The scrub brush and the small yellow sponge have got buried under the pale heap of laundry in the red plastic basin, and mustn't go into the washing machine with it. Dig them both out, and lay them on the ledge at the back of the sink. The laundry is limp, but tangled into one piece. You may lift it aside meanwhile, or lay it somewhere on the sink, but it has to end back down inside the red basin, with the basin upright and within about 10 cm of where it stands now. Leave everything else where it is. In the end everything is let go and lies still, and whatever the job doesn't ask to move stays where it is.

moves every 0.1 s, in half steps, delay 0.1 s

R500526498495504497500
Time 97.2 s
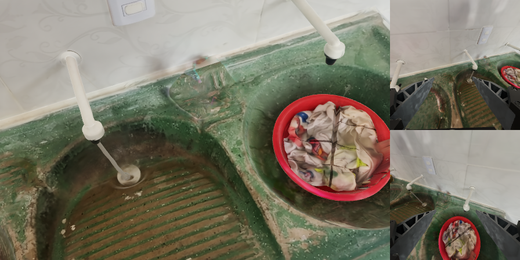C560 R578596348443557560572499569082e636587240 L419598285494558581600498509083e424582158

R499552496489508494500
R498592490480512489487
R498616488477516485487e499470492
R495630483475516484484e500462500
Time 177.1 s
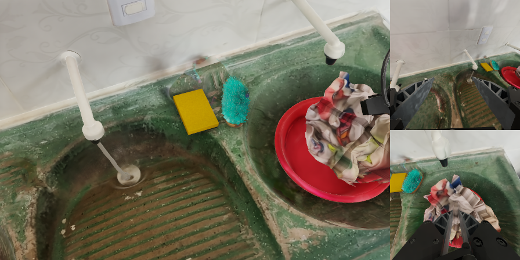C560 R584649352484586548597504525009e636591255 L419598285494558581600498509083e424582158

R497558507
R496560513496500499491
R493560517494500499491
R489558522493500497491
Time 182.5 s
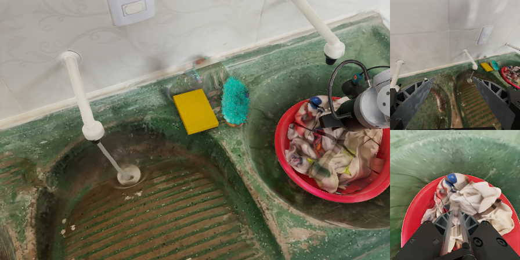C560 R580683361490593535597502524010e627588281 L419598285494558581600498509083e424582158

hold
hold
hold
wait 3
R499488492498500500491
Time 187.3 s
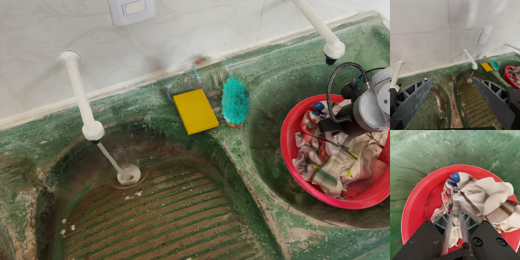C560 R579682356491595529597502523010e627588280 L419598285494558581600498509083e424582158

R500496514502498500491
R497492519
R495490521504498499491
R496492515
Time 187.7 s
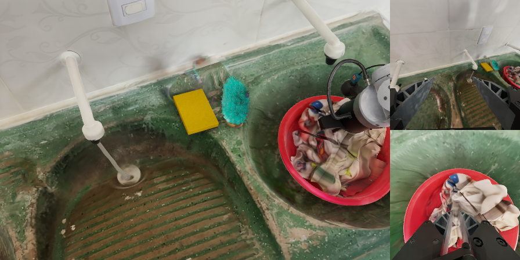C560 R579681359491595530597501524010e627587281 L419598285494558581600498509083e424582158

R499496506
R501500504
hold
hold
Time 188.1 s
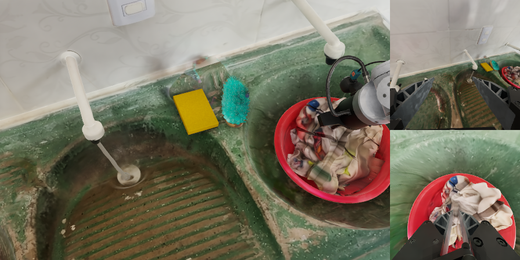C560 R579680360491595531597501524010e627587281 L419598285494558581600498509083e424582158

hold
hold
hold
hold
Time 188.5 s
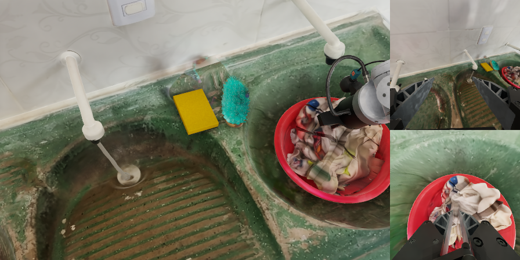C560 R579680360491595531597501524010e627587281 L419598285494558581600498509083e424582158

hold
hold
hold
hold
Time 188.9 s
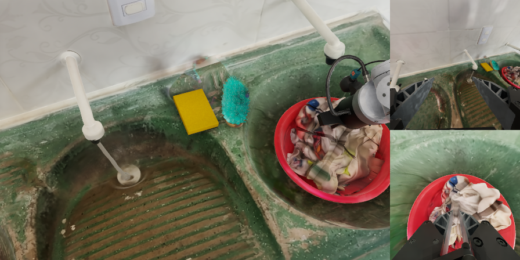C560 R579680360491595531597501524010e626587281 L419598285494558581600498509083e424582158

hold
hold
hold
R500500498500500500526
R500500498500500500526
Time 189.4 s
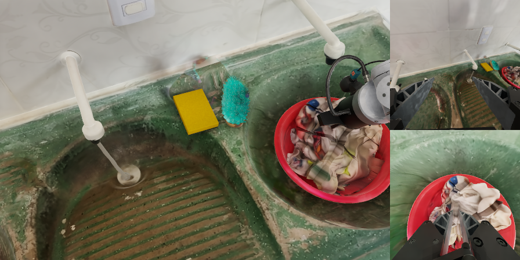C560 R579680360491595531597501524015e626587281 L419598285494558581600498509083e424582158

R500500500500500500519
hold
hold
hold
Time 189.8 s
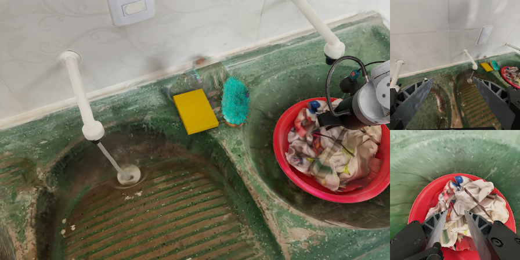C560 R579680360491595531597501524034e627587281 L419598285494558581600498509083e424582158

hold
R503480491
R507460483
R508436476505500503500
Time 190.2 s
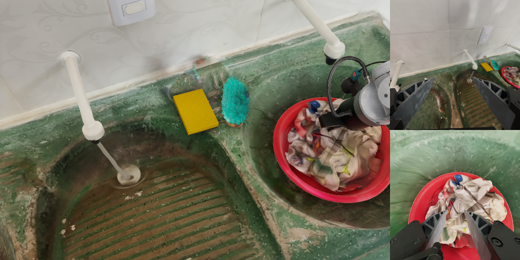C560 R579677357492595530597501525034e628588278 L419598285494558581600498509083e424582158

R512424472507500503500
R513418469507502503500
R513418469507502505500
R512432476507502503500
